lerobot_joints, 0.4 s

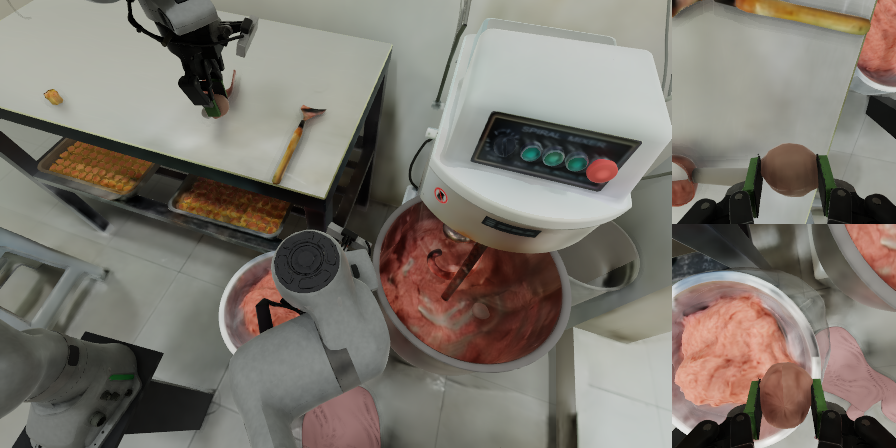R joints -35 -44 100 -127 47 132 52, 243 31 717, 22 3 -98, -23 -97 -8, 42. L joints -15 -7 -2 -113 -2 108 66, 505 310 940, 3 -5 -100, -99 -15 -2, 48. Camera 40 -43 1353, 51 12 -85, 24 -97 0
{"right_j1.pos": -35.0, "right_j2.pos": -44.2, "right_j3.pos": 99.9, "right_j4.pos": -126.9, "right_j5.pos": 47.0, "right_j6.pos": 132.5, "right_j7.pos": 51.7, "right_grip.pos": 48, "left_j1.pos": -15.0, "left_j2.pos": -7.3, "left_j3.pos": -2.1, "left_j4.pos": -113.3, "left_j5.pos": -2.3, "left_j6.pos": 107.8, "left_j7.pos": 65.8, "left_grip.pos": 54}

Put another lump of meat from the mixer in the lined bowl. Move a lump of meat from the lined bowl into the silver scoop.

{"right_j1.pos": -43.0, "right_j2.pos": -41.2, "right_j3.pos": 108.4, "right_j4.pos": -121.6, "right_j5.pos": 48.1, "right_j6.pos": 136.1, "right_j7.pos": 36.5, "right_grip.pos": 48, "left_j1.pos": -12.6, "left_j2.pos": 3.3, "left_j3.pos": 0.1, "left_j4.pos": -100.3, "left_j5.pos": 0.6, "left_j6.pos": 103.3, "left_j7.pos": 67.1, "left_grip.pos": 55}
